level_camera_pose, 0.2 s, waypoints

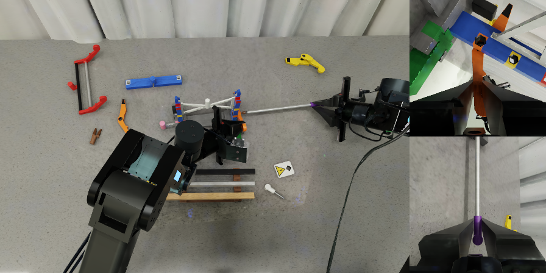R 310 700 377, -60 61 52, -9 -70 71, 12. L 95 684 310, 79 26 55, -6 -86 50, 10. Camera 761, 0 93 38, 100 0 0
R577675344440561552491430571012 L524671328579526555494414550010

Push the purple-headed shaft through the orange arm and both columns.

R576675344440561552491430571000 L524671328579526555494414550000
